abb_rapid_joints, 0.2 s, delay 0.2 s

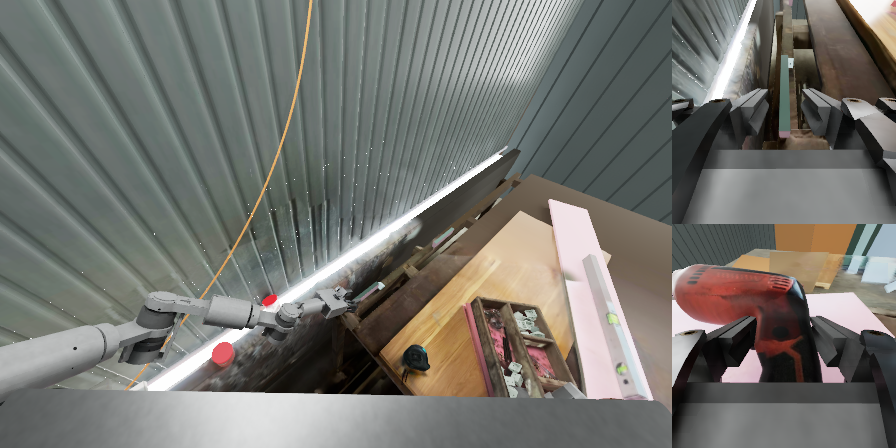R joints 66 -88 -76 -86 -32 98 130, 27 -741 55, -45 -74 -50, -85 53 -2, 57. L joints 49 91 0 -55 19 28 -88, 567 -69 57, 50 -58 -64, -76 -65 1, 39. Torso joints 123. Base. Camera 102 1 907, 72 0 -69, 1 -100 1
T_ROB_R: MoveAbsJ [65.8,-88.0,-76.2,-85.7,-31.8,98.2,129.8], vmax, fine, tool0;
T_ROB_R: g_MoveTo 56.9;
T_ROB_L: MoveAbsJ [48.7,91.1,0.4,-54.7,19.2,27.6,-88.4], vmax, fine, tool0;
T_ROB_L: g_MoveTo 38.6;
Set_torso [122.8];
Set_base [0.0,0.0,0.0];

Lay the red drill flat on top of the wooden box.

T_ROB_R: MoveAbsJ [64.7,-88.1,-76.2,-89.2,-30.4,99.5,127.0], vmax, fine, tool0;
T_ROB_R: g_MoveTo 16.0;
T_ROB_L: g_MoveTo 40.2;
Set_base [0.0,0.0,-0.1];
